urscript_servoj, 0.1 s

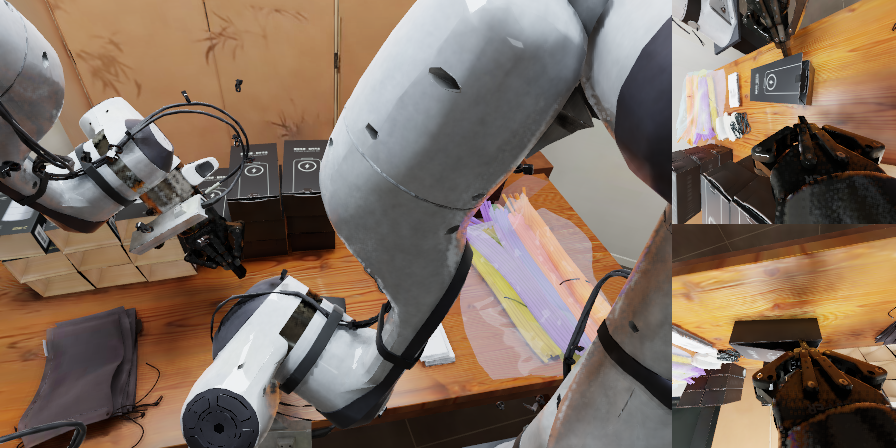R joints 36 7 31 -150 -79 137 141, 258 54 74, 64 -7 -76, 11 99 0, 0. L joints -13 9 -2 -136 -40 125 18, 404 91 105, -31 -46 -83, 0 87 -49, 1. Camera -117 6 720, 70 -12 -70, -17 -99 0
servoj([0.6326, 0.1186, 0.5426, -2.6193, -1.3717, 2.3902, 2.4556]) # right
rq_move(255) # right
servoj([-0.2206, 0.1635, -0.0305, -2.3670, -0.7067, 2.1814, 0.3163]) # left
rq_move(253) # left

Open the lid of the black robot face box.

servoj([0.6286, 0.1050, 0.5410, -2.6278, -1.3648, 2.4002, 2.4433]) # right
rq_move(255) # left
